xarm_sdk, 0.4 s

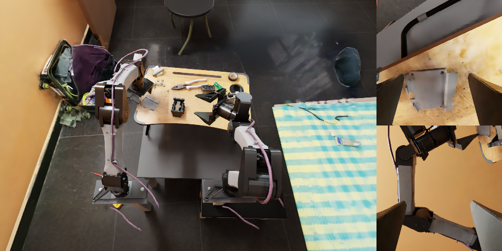R 311 -96 192, 61 76 -22, -35 1 -94, 87. L 469 176 17, 16 17 -97, 85 -52 5, 86. Camera -153 -33 892, 46 -2 -89, -1 -100 2
right.set_servo_cartesian([310.9, -95.9, 191.6, -103.1, 15.5, -42.6])
right.set_gripper_position(846)
left.set_servo_cartesian([468.9, 176.4, 17.5, 177.0, -13.5, 59.3])
left.set_gripper_position(841)

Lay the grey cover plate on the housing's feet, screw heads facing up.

right.set_servo_cartesian([311.0, -95.9, 191.7, -103.1, 15.6, -42.6])
right.set_gripper_position(849)
left.set_servo_cartesian([446.8, 178.5, -9.4, 182.9, -11.1, 58.0])
left.set_gripper_position(849)
